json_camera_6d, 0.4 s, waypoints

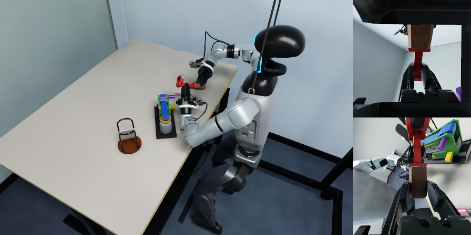R 106 -149 1101, -40 84 -37, -47 15 87, 34. L 40 -145 1063, -2 -99 10, -49 10 87, 14. Camera 843, 1 -69 -73
{"right": {"position": [0.106, -0.149, 1.101], "rotation": [-0.785, -0.520, -0.337, -0.474, 0.153, 0.867], "gripper": 0.034}, "left": {"position": [0.040, -0.145, 1.063], "rotation": [0.873, 0.035, 0.487, -0.488, 0.097, 0.868], "gripper": 0.014}}

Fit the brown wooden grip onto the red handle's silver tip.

{"right": {"position": [0.115, -0.149, 1.105], "rotation": [-0.778, -0.518, -0.356, -0.475, 0.114, 0.873], "gripper": 0.000}, "left": {"position": [0.043, -0.144, 1.065], "rotation": [0.876, 0.037, 0.481, -0.482, 0.092, 0.871], "gripper": 0.000}}
